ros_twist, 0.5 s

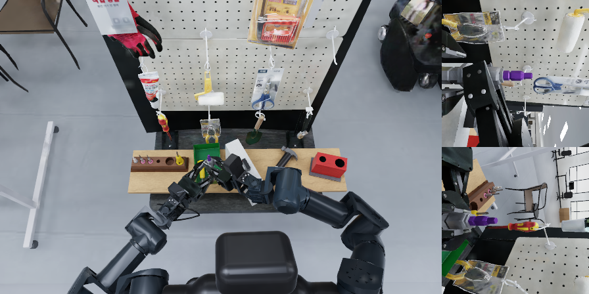R 438 100 345, 61 71 -35, 75 -66 0, 20. L 436 106 306, 76 -65 0, -65 -76 0, 41. Camera 15 48 1322, 44 1 -90, -1 -100 -2

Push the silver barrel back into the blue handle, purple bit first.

right_twist: {linear: {x: 0.000, y: 0.000, z: 0.000}, angular: {x: 0.00, y: 0.00, z: 0.00}}
right_gripper: {position: 0.000}
left_twist: {linear: {x: 0.001, y: -0.001, z: -0.001}, angular: {x: 0.00, y: -0.01, z: -0.01}}
left_gripper: {position: 0.000}
